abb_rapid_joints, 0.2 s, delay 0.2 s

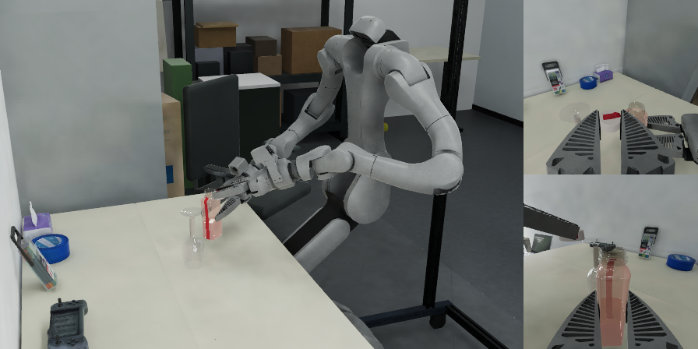R joints -104 -44 -25 -114 28 -4 0, 498 -52 107, 78 55 -31, 58 -82 0, 48. L joints 102 48 16 -140 -41 32 10, 491 30 214, 75 -54 -38, -58 -81 0, 36. Camera 947 1693 898, -31 -89 -34, -94 33 0
T_ROB_R: MoveAbsJ [-103.8,-43.8,-24.8,-114.2,27.9,-3.7,-0.5], vmax, fine, tool0;
T_ROB_R: g_MoveTo 48.0;
T_ROB_L: MoveAbsJ [101.8,48.3,15.9,-139.9,-41.3,32.0,9.7], vmax, fine, tool0;
T_ROB_L: g_MoveTo 36.4;

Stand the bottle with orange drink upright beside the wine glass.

T_ROB_R: MoveAbsJ [-107.4,-43.8,-15.6,-110.2,31.8,-1.6,0.4], vmax, fine, tool0;
T_ROB_R: g_MoveTo 5.9;
T_ROB_L: MoveAbsJ [95.2,42.6,18.2,-135.7,-41.8,35.9,14.6], vmax, fine, tool0;
T_ROB_L: g_MoveTo 0.0;
